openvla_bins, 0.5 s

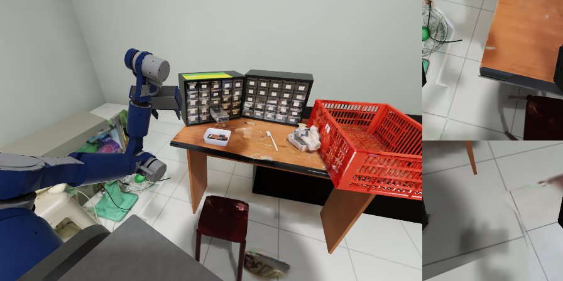R 609 534 550, 41 22 89, 83 31 -46, 86. L -177 -102 738, 5 32 94, 100 3 -6, 86. Base. Head 33 34. Camera 487, 0 -83 -55

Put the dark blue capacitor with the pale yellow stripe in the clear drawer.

128 128 128 128 128 128 255 128 128 128 128 128 128 255 148 130 122 128 128
